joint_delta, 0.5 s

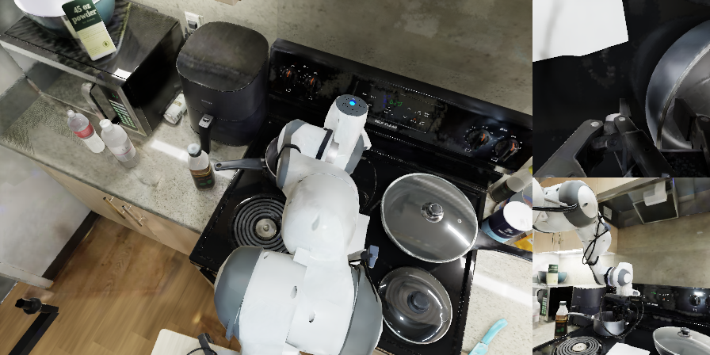R joints -4 27 1 -102 3 129 10, 659 -32 116, 1 4 -100, 25 97 4, 45. Camera 148 8 1036, 45 12 -89, 26 -97 0

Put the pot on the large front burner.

R501492500493499500501501
